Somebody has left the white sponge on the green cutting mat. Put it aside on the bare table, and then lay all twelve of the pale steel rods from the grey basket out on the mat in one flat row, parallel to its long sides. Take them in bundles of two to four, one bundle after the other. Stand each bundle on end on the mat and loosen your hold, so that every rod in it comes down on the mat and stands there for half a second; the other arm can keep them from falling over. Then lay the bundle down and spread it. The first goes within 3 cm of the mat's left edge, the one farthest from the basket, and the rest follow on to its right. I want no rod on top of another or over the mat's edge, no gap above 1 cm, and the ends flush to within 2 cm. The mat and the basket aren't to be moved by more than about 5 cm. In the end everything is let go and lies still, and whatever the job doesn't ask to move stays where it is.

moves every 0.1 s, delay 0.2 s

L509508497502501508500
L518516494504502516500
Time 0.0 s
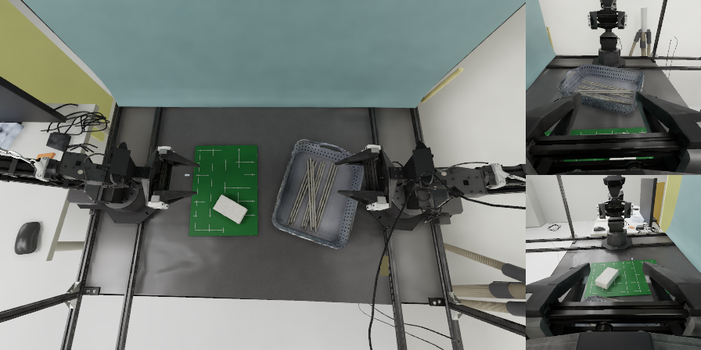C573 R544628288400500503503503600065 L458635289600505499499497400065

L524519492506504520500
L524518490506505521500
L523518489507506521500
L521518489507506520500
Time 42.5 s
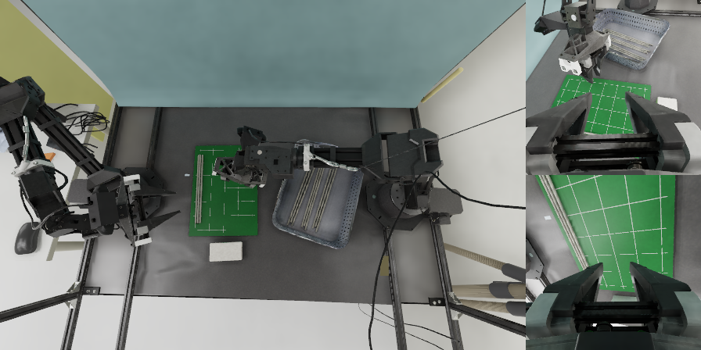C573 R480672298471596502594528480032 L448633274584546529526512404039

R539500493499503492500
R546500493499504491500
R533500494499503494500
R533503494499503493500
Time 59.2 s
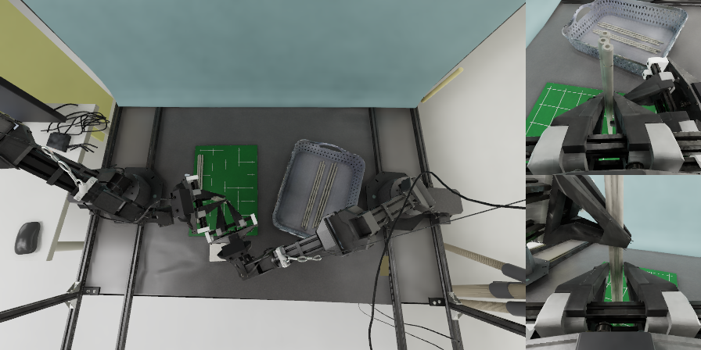C573 R468668281464488593593499536022 L473660281584545529526512404005

R500508501500500499495 L500503500
R500507501500500499495 L500503500
R500507501
R500505501
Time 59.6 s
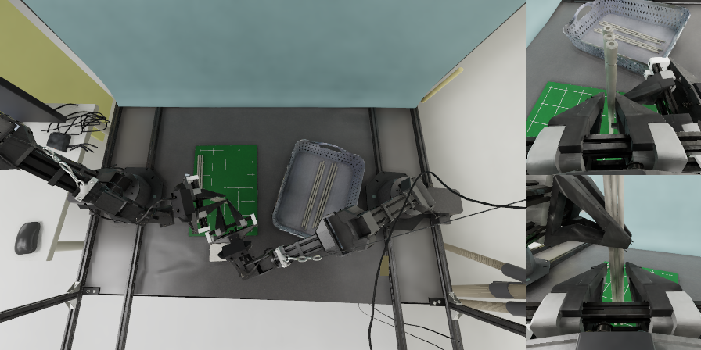C573 R468668281464488592593499536023 L473660281584546530527513405008

R500504501
R500503501
hold
hold
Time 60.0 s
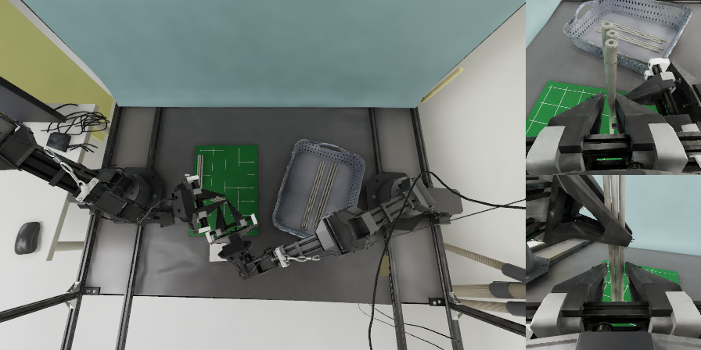C573 R468669281464488592593499536021 L473661281584546530527513405008

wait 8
R500500500500500500494
R500500500500500500494
R500500500500500500489
R500500500500500500490
R500501500499500500494
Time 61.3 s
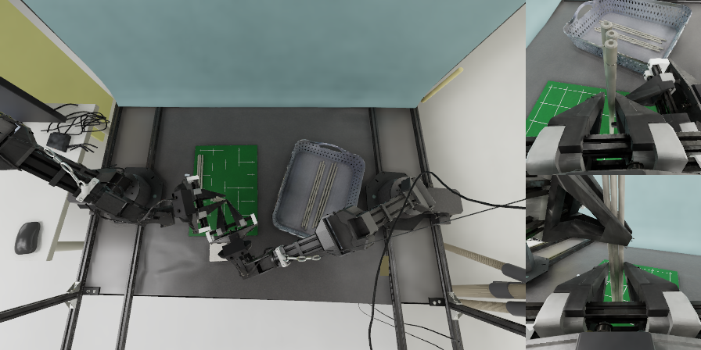C573 R468669281464488592593499536018 L473661281584546530527513405008

R500500500500500500494
R500500500500500500494 L500495500500500500514
R500500500500500500504 L500489498500500500514
R500495500 L489483495499500500508
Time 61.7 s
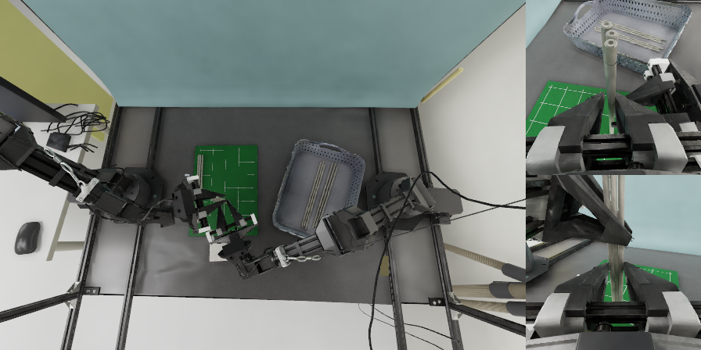C573 R468669281464488592593499536018 L473661281584546530527513405014

R500489500 L478477490
R500486500494500500500 L473471487499500498519
R499482501489499501500 L472470488499500499519
R499480500485499501500 L472469489499500500511
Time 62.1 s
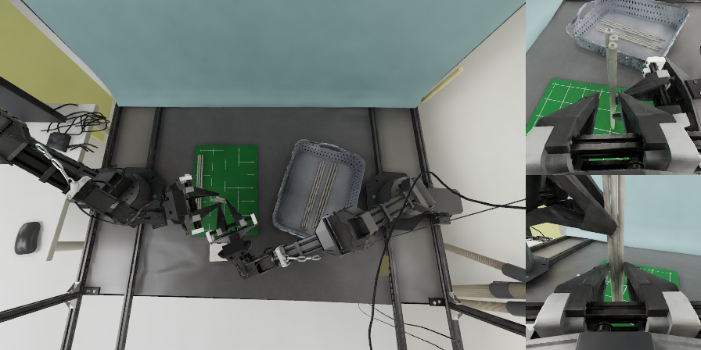C573 R468669282464489593593499536018 L467655279583546530527514405029

R498481500485498502500 L473466488
R497482500485498503500 L473465487
R496484501484498503500 L473466487
R494485503481498503500 L476469489
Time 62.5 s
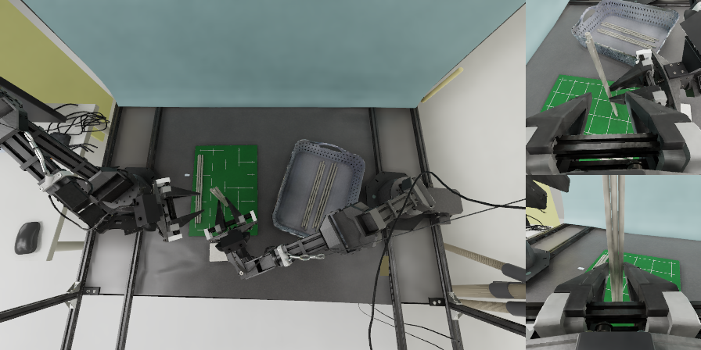C573 R468668283463506593593504537018 L457645275583547530527514405039

R493485507479498503500 L479471490
R491487509477498504500 L487481494
R491489511477499504500 L495489496
R490493511477498503500 L500495498
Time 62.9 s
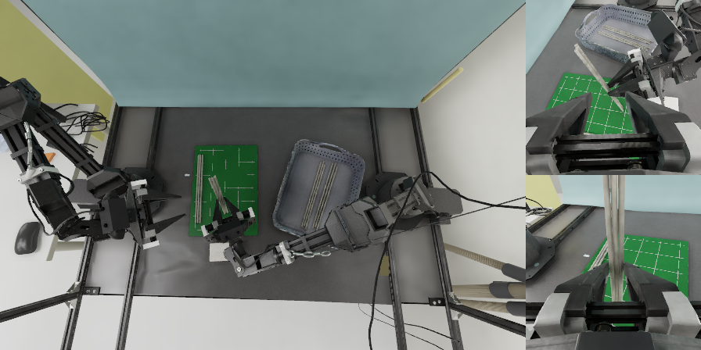C573 R466670285462531587592515535018 L449637272583547530527513405039

R488494511477498503500 L501495499
R487496511477497503500 L501496498
R487497511477497504500 L501496499
R485497510477497505500 L501497499
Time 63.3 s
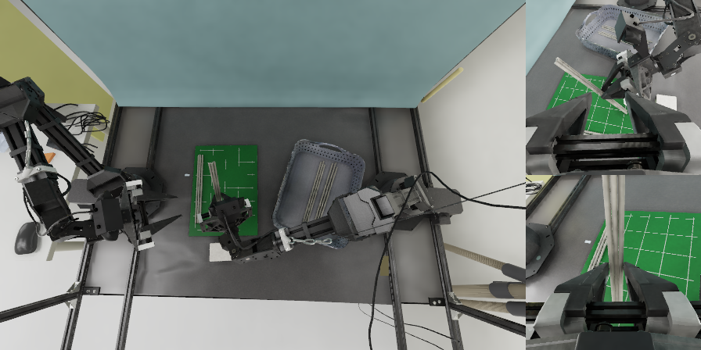C573 R463674288462552577592522531018 L449636272583547530527513405039

R486498509477497504500 L501498499
R486499509477497504500
R485500507477497505500
R484500505477497505500
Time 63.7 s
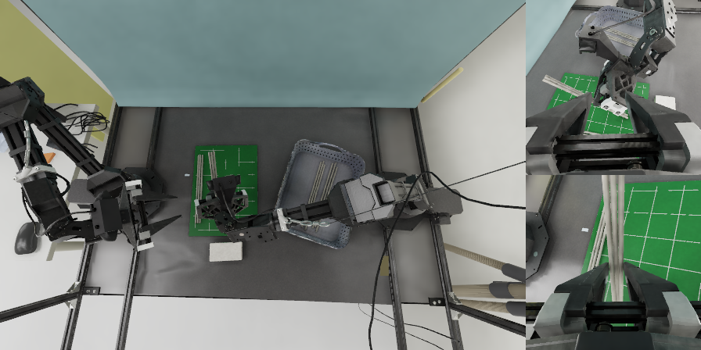C573 R460680294461571559592530524018 L449635271583546530527513405039

R484500502477497505500
R484501502477497506500
R485504503477497505500
R488499503485498505500
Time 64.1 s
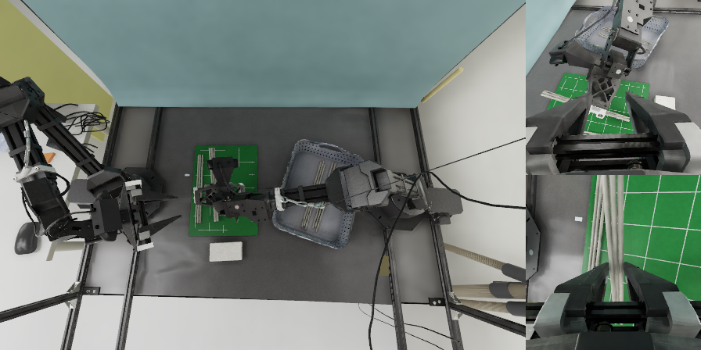C573 R456686296459585534591538514018 L449635271583546530527513405039

R489501502486498504500
R490503499486497504500
R490505497486497503500
R491500498491498504500
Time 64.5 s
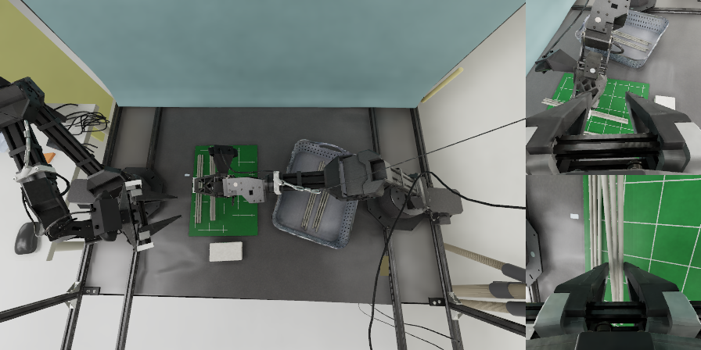C573 R455689298458589519591541508018 L449635271583546530527513405039

R492498498493499504500
R492497498493498504500
R494501496492497503500
R494502497492498503500
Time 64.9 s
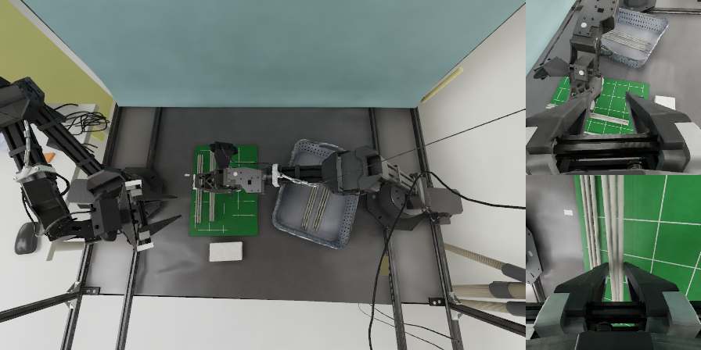C573 R454692298457590509590543503018 L449635271584546530527513405039

R494502499491498503500
R495501499493498502500
R494497499496499502500
R494493498499499503500
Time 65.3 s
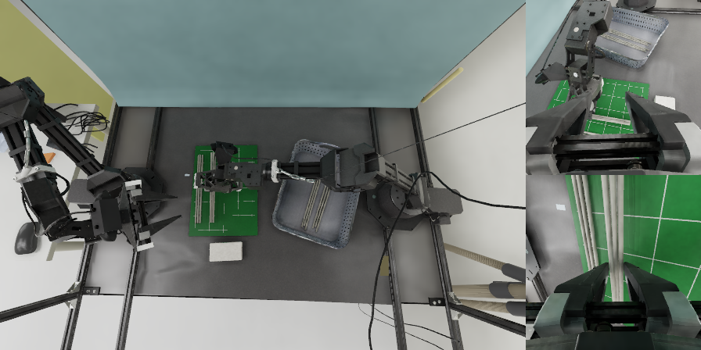C573 R454696298458591499591542500018 L449635271584546530527513405039

R493491496500499503500
R493490495500498504500
R493490495500498503500
R494491495501499503500
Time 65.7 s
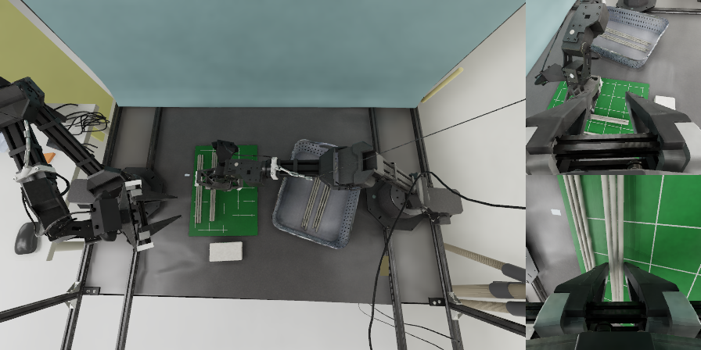C573 R454695298457590498590543499018 L449635271584546530527513405039

R496493497
R498495496
R499496497
R499497499
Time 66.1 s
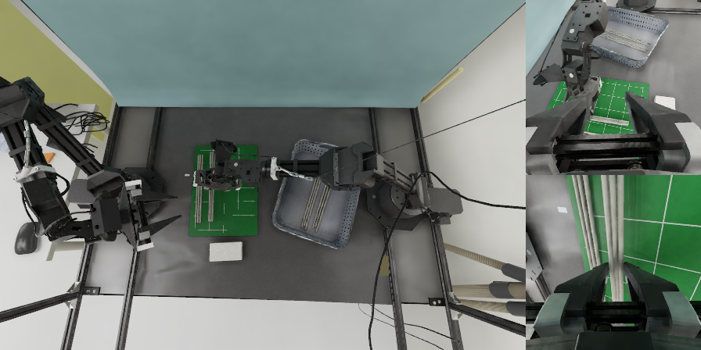C573 R453694297456590499590544500018 L449635271584546530527513405039

R499497500
R500497501
R500497501
R500497501
R500497501
R500497501
R500497500
hold
R499498501
hold
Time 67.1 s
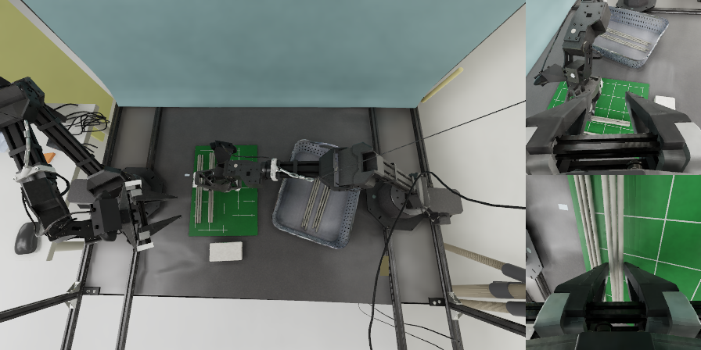C573 R453694297455589499589545501018 L449635271584546530527513405039

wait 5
R496502500
R493506499
R492511500
R494519500
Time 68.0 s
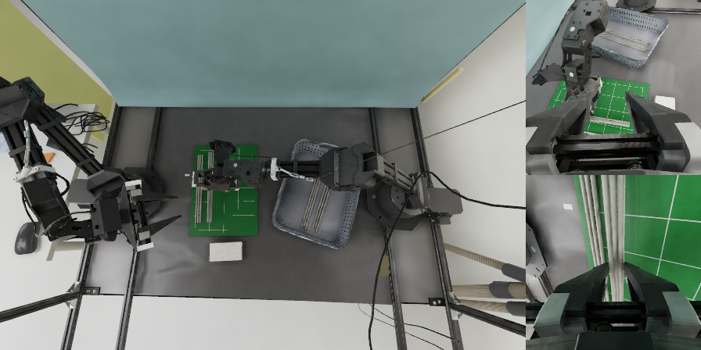C573 R451691297453588499588547501018 L449635271584546530527513405039

R496522499499499497500
R496521499499499497500
R496520499
R498519499
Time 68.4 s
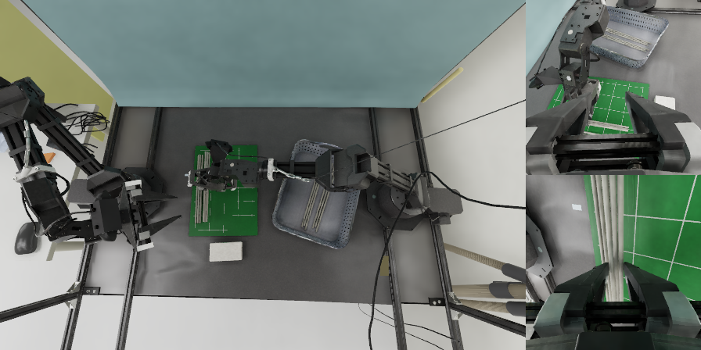C573 R448693297453588498588547500018 L449635271584546530527513405039

R499518499
R499517499
R501516499
R502516499
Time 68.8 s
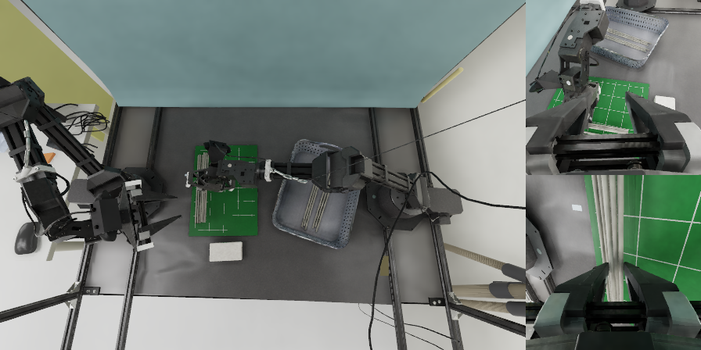C573 R447694297453588498588547500018 L449635271584546530527513405039

R502515499
R503516499
R502515499
R502512500
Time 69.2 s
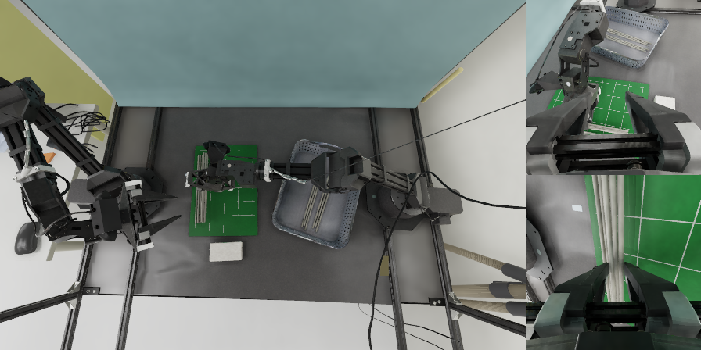C573 R447695297454589498589546500018 L449635271584546530527513405039

R501507500
R501503501
hold
hold
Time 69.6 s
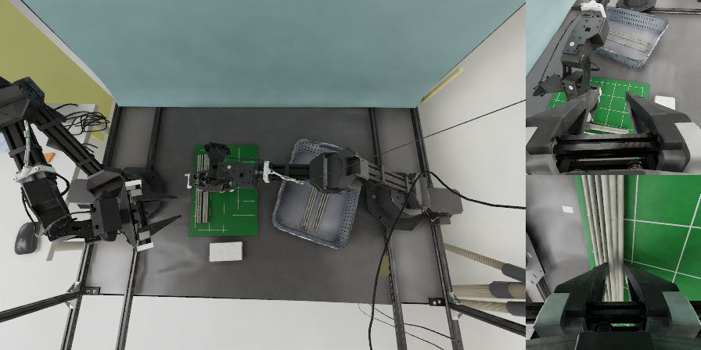C573 R447698297455589498589545501018 L449635271584546530527513405039

R499500500500500500514
R498500500500500500506
R496498500500500500508
R497500500
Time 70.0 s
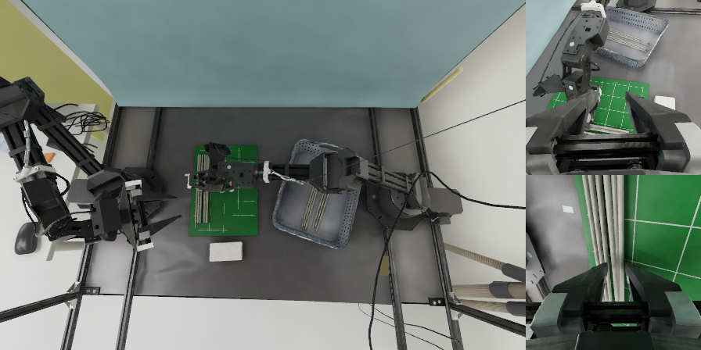C573 R446697297454589498589546501026 L449635271584546530527513405039

R499495500
R500490500
R505476500500502496500
R510463500499505494500
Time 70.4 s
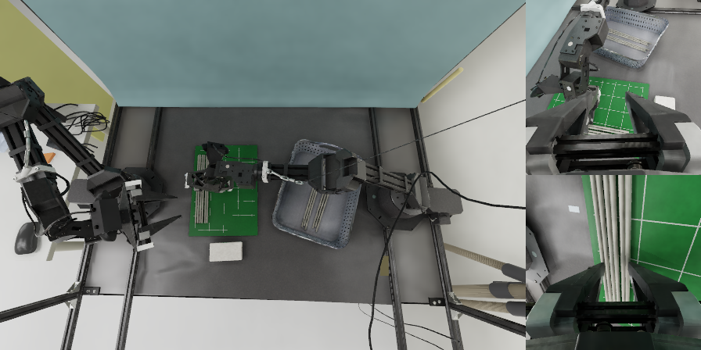C573 R446696297455589498589545501029 L449635271584546530527513405039

R528457499499507492500
R542452497499507492500
R546456494499505494500
R546469494499504494500
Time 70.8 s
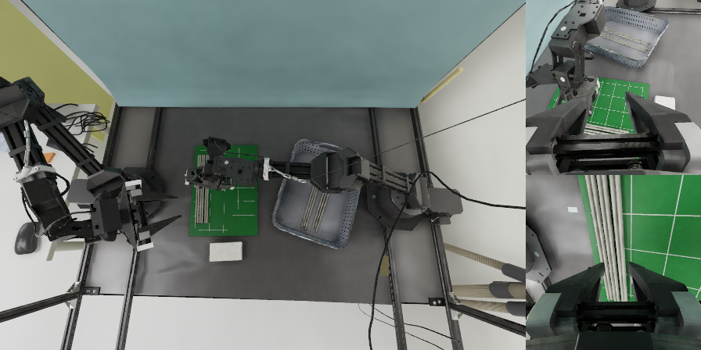C573 R455683298464593500593536494029 L449635271584546530527513405039

R544479494499504494500
R531486496500503496500
R532488495500503496500
R537488495499504495500
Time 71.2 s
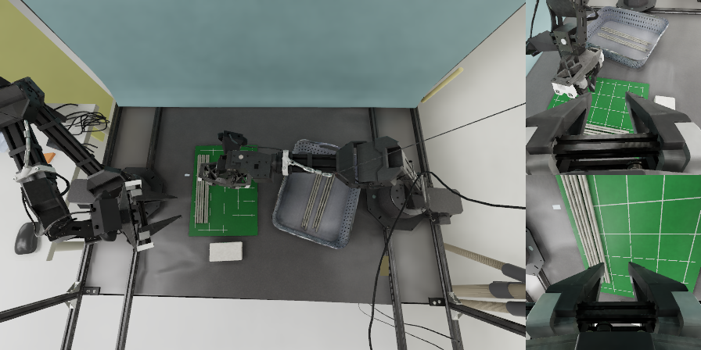C573 R467677297470595500595530490029 L449635271584546530527513405039

R543486494499504495500
R532489495499503496500
R533492495499503496500
R538494495499504495500
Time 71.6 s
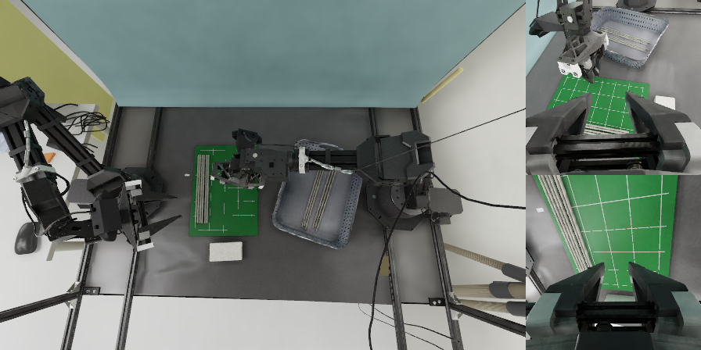C573 R478673296474597500596526486029 L449635271584546530527513405039

R545494495499504494500
R534495496500503495500
R535499497500503494500
R540501497500504494500
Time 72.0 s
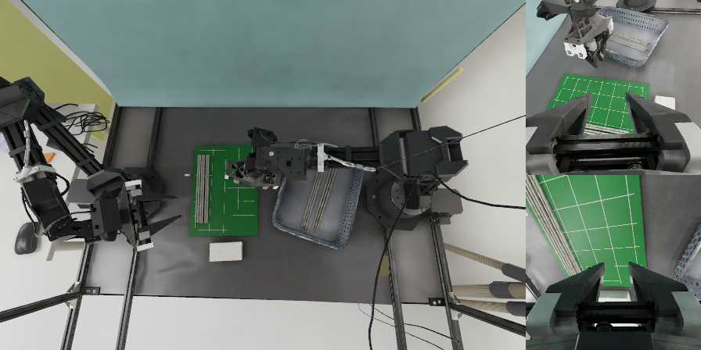C573 R490670296478598500596521483029 L449635271584546530527513405039

R546502497499505493500
R534502497499504495500
R535505498499503494500
R540507498499504493500
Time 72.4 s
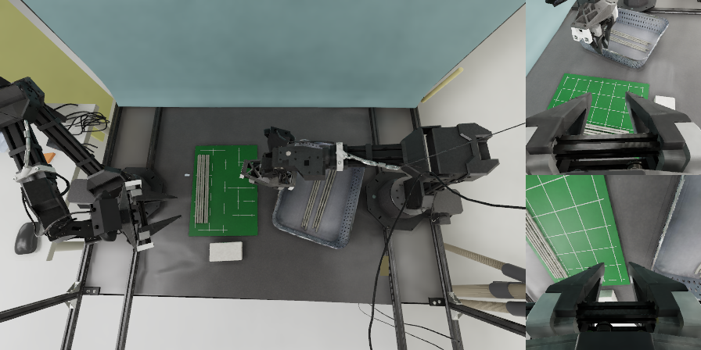C573 R502669295483599501596516479029 L449635271584546530527513405039

R547507498499505492500
R535506499499504494500
R536507500499504494500
R541509501499505493500
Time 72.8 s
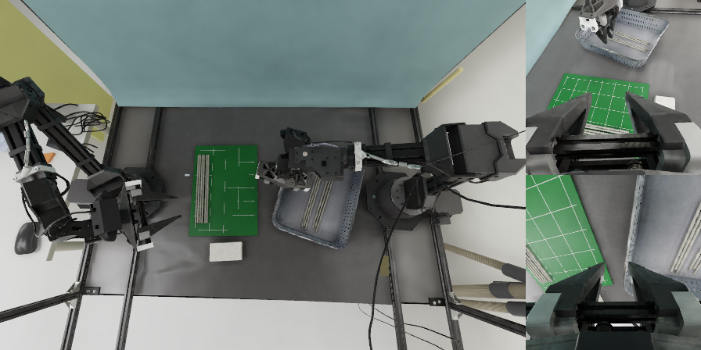C573 R513669294488599500596511476029 L449635271584546530527513405039

R547509500499506492500
R536508501499505493500
R537512501499505493500
R541517501499505492500
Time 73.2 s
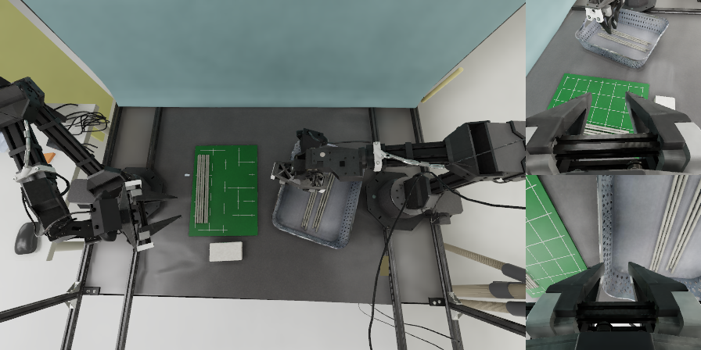C573 R525669294493600500596507473029 L449635271584546530527513405039

R546520501499506491500
R534517501499505493500
R528525501499504495500
R526536501499503496500
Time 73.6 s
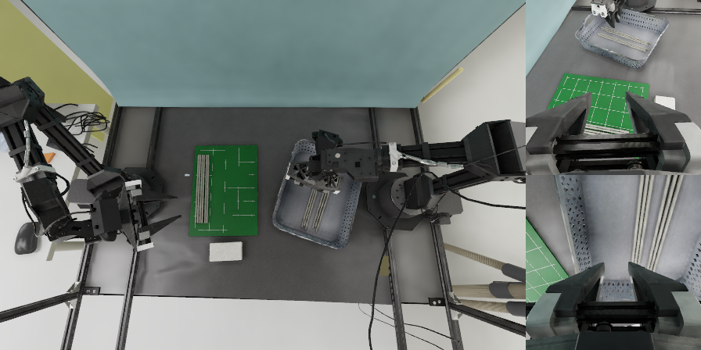C573 R537673294498600499595502469029 L449635271584546530527513405039

R526541501500502496500
R521533501500502496500
R516531501500502496500
R513530501500502495500
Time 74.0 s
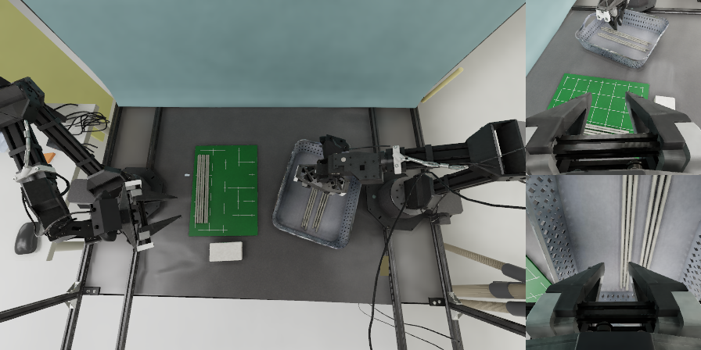C573 R542681294498600499595502468029 L449635271584546530527513405039

R512530501499502495500
R512528501499502495500
R512525501499502495500
R512523500500502495500
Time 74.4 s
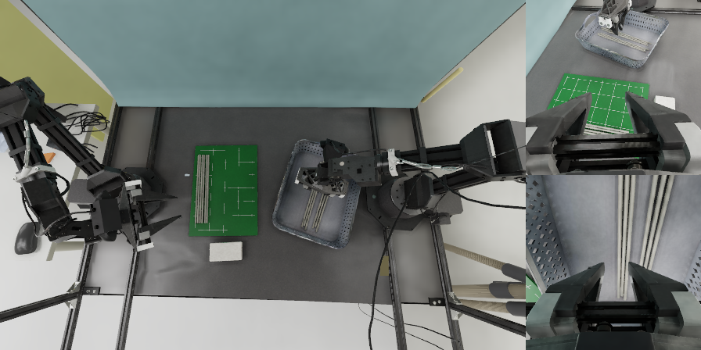C573 R543688294497600499595502468029 L449635271584546530527513405039

R512521500500501495500
R512520500500501495500
R513520500499502494500
R512519500499502494500
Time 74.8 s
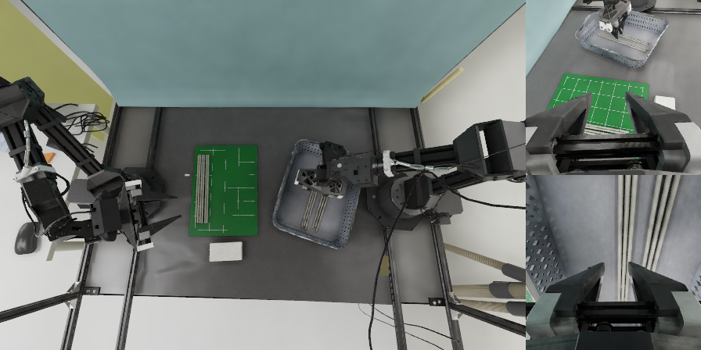C573 R543692294497600500595503468029 L449635271584546530527513405039

R512516500499501495500
R512513500499501495500
R512512501500502495500
R513511500500501495500
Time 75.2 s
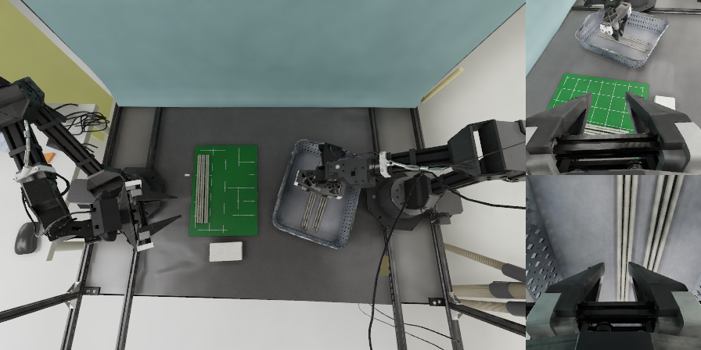C573 R543694294497600499595503468029 L449635271584546530527513405039

R512511500500501495500
R512511500499501495500
R509508500499501496500
R506505501500502497500
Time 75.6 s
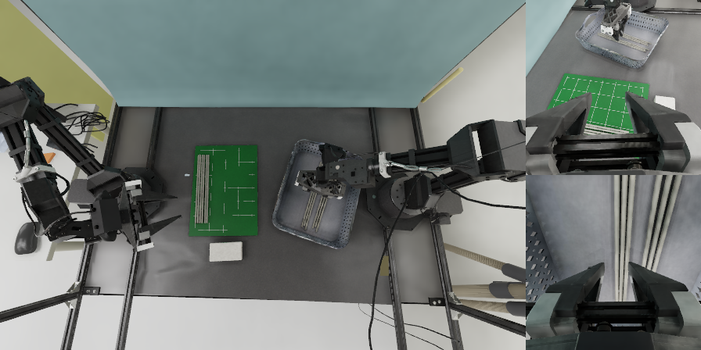C573 R545695294499600500595501468029 L449635271584546530527513405039

R503502500
R502501500
hold
hold
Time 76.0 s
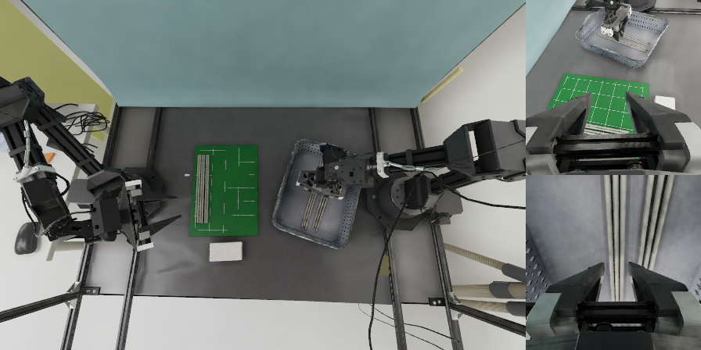C573 R546696294501600499594498466029 L449635271584546530527513405039

hold
R500503500
R501506500500501500500
R500505500
R500506500
R500507499
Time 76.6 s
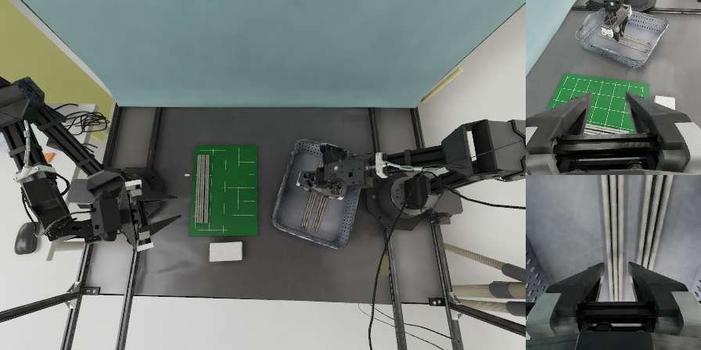C573 R547698294502600499594498466029 L449635271584546530527513405039

R500507499
R499506500
R499505500
R499504500
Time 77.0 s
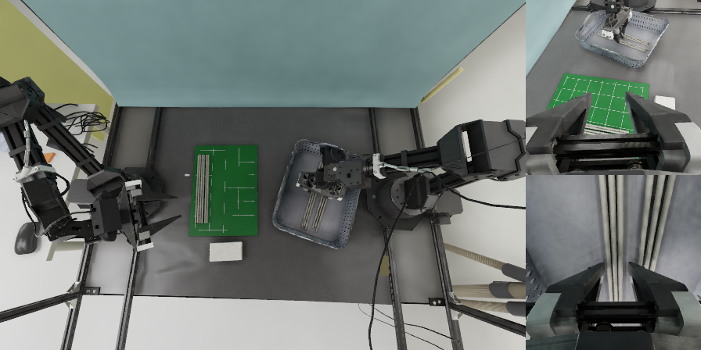C573 R547700294502600499594498465029 L449635271584546530527513405039

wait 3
R500500500
R500499500
R500499500500501500482
R500499500500501500482
